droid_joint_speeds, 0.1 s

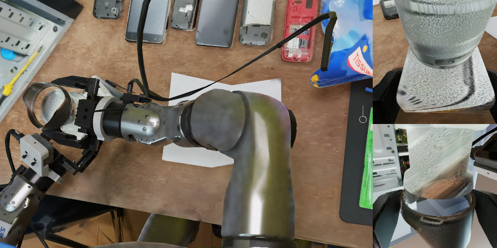R joints -91 -12 116 11 -97 41 9, 224 191 156, 17 98 -6, -99 17 0, 68. L joints 24 69 -20 -1 -49 -35 -14, 203 207 38, 78 -52 -36, -55 -83 0, 67. Camera 162 -197 709, 6 31 -95, 2 -95 -31

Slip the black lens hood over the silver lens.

[-0.23, 0.17, 0.40, 0.02, 0.33, 0.34, -0.01, 0.35, 0.00, 0.00, 0.00, 0.00, 0.00, 0.00, 0.00, 0.39]
